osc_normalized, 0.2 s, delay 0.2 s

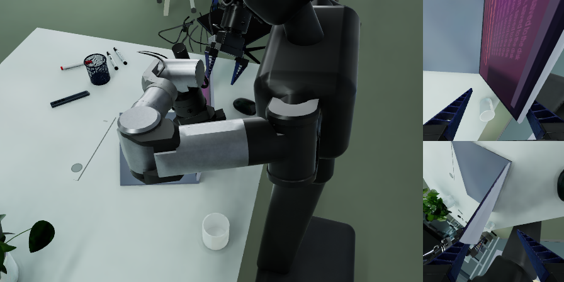R 249 -235 227, 15 63 -76, -70 -48 -53, 99. L 242 3 195, -16 -19 -97, -86 -45 23, 99. Camera 24 702 1047, 17 -62 -76, -97 -26 0

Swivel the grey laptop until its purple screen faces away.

[-0.052, 0.055, 0.011, 0.052, -0.003, -0.017, -0.85, 0.033, 0.048, 0.004, -0.004, 0.014, -0.076, -0.85]
